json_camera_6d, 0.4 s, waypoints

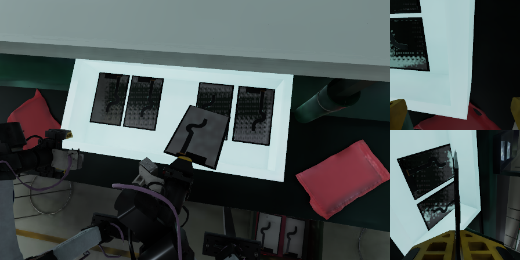R -24 81 534, 26 -65 72, 14 -71 -69, 3. L -421 70 688, 15 -7 99, -11 99 9, 93. Camera 840, -12 -13 -99
{"right": {"position": [-0.024, 0.081, 0.534], "rotation": [-0.954, -0.283, 0.098, 0.139, -0.709, -0.691], "gripper": 0.003}, "left": {"position": [-0.421, 0.070, 0.688], "rotation": [0.983, 0.125, -0.136, -0.114, 0.990, 0.087], "gripper": 0.093}}

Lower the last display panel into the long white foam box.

{"right": {"position": [-0.125, 0.039, 0.574], "rotation": [-0.982, -0.122, 0.146, -0.008, -0.740, -0.672], "gripper": 0.000}, "left": {"position": [-0.422, 0.070, 0.688], "rotation": [0.983, 0.125, -0.135, -0.114, 0.990, 0.088], "gripper": 0.094}}
